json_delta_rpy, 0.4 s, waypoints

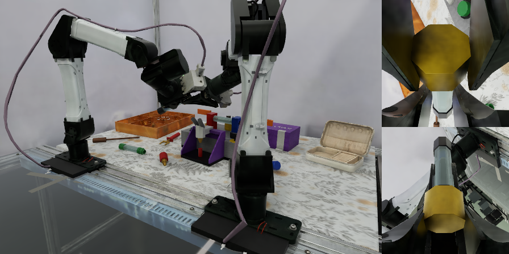R 223 15 225, -11 86 -50, -40 -50 -77, 35. L 218 55 202, 87 3 -49, -42 -48 -77, 21. Camera -482 -471 350, 81 53 -26, 55 -84 -1

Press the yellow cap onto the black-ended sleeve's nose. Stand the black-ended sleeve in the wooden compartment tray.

{"right": {"position": {"x": -0.1, "y": 0.9, "z": -0.6}, "rotation": {"roll": 0.1, "pitch": 0.1, "yaw": 0.2}, "grip": 0.58}, "left": {"position": {"x": 0.1, "y": -6.6, "z": 0.3}, "rotation": {"roll": -2.1, "pitch": -0.1, "yaw": -0.4}, "grip": 0.00}}
